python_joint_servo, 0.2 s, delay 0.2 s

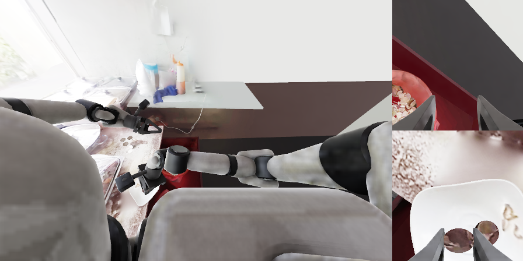R joints -24 1 -81 -114 -34 53 -75, 212 250 36, -35 40 -85, 76 65 0, 23. L joints -71 69 -86 -84 76 14 -74, 426 222 144, -1 -91 -42, -71 -29 64, 36. Torso joints 694. Base. Camera 64 58 513, 70 0 -71, 0 -100 0
right.servo_j([-0.421, 0.015, -1.409, -1.982, -0.597, 0.920, -1.315])
right.gripper.move(0.023)
left.servo_j([-1.240, 1.212, -1.504, -1.464, 1.334, 0.245, -1.283])
left.gripper.move(0.036)
torso.move(0.694)
base.move(0.000, 0.000, 0.000)

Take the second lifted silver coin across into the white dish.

right.servo_j([-0.407, 0.020, -1.411, -1.962, -0.600, 0.899, -1.302])
right.gripper.move(0.036)
left.gripper.move(0.037)
